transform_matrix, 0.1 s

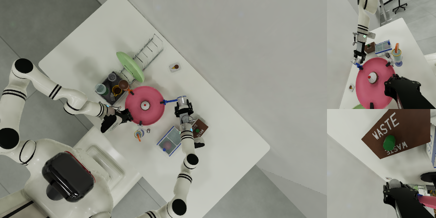R 530 -109 96, 58 58 -57, -80 53 -28, 46. L 299 30 121, 27 -51 -82, -93 7 -36, 4. Camera 368 -105 1354, 6 4 -100, 68 -73 1
right matrix: -0.140 -0.802 0.580 0.530 -0.619 0.528 0.582 -0.109 -0.773 -0.277 -0.570 0.096; gripper: 0.046
left matrix: -0.237 -0.932 0.274 0.299 -0.858 0.068 -0.510 0.030 0.456 -0.356 -0.816 0.121; gripper: 0.004

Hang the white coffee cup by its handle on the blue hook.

right matrix: -0.149 -0.807 0.572 0.527 -0.606 0.531 0.591 -0.102 -0.781 -0.259 -0.568 0.095; gripper: 0.035
left matrix: -0.237 -0.932 0.275 0.299 -0.858 0.068 -0.510 0.030 0.456 -0.357 -0.815 0.121; gripper: 0.000
